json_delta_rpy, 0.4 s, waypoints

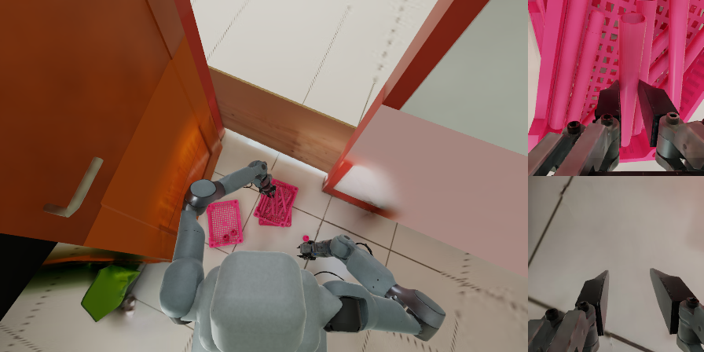R 189 -178 113, -2 52 -86, 100 5 0, 36. L 482 -33 94, -15 -28 -95, 2 -96 28, 15. Camera 72 -5 1491, 36 2 -93, 5 -100 0

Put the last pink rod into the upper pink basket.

{"right": {"position": {"x": -9.6, "y": -66.3, "z": -4.3}, "rotation": {"roll": -2.0, "pitch": -0.1, "yaw": 1.2}, "grip": 0.36}, "left": {"position": {"x": 0.2, "y": -0.9, "z": 1.9}, "rotation": {"roll": 0.4, "pitch": 0.2, "yaw": 0.4}, "grip": 0.30}}
